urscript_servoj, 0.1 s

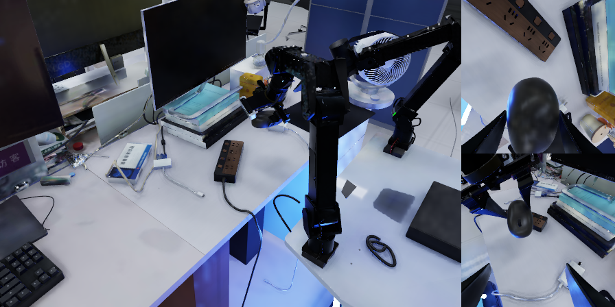R joints 22 65 39 -3 -30 -17, 291 -90 186, 48 75 -46, 84 -55 -1, 88. L joints -40 102 91 -57 -10 -105, 338 56 154, 35 -11 -93, 86 -36 36, 60. Camera -193 900 742, 50 -63 -59, -78 -63 1
servoj([0.3822, 1.1404, 0.6863, -0.0560, -0.5303, -0.2957]) # right
rq_move(0) # right
servoj([-0.6980, 1.7811, 1.5840, -0.9875, -0.1821, -1.8329]) # left
rq_move(82) # left

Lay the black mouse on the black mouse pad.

servoj([0.4070, 1.2252, 0.7891, -0.1248, -0.5917, -0.3604]) # right
servoj([-0.7884, 1.8250, 1.6568, -0.9980, -0.2115, -1.8694]) # left
rq_move(200) # left
